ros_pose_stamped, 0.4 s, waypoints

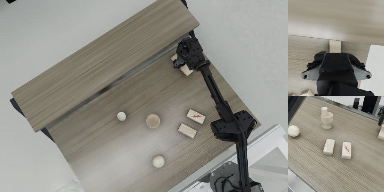R 458 -93 45, 0 -1 -100, 16 -99 1, 46. Camera 284 185 934, 16 -10 -98, -53 -85 0
pose: {position: {x: 0.4577, y: -0.0930, z: 0.0449}, orientation: {x: 0.997, y: 0.079, z: -0.003, w: 0.006}}
gripper: {position: 0.0462}

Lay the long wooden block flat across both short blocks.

pose: {position: {x: 0.4561, y: -0.0915, z: 0.0143}, orientation: {x: 0.997, y: 0.082, z: -0.009, w: 0.007}}
gripper: {position: 0.0485}
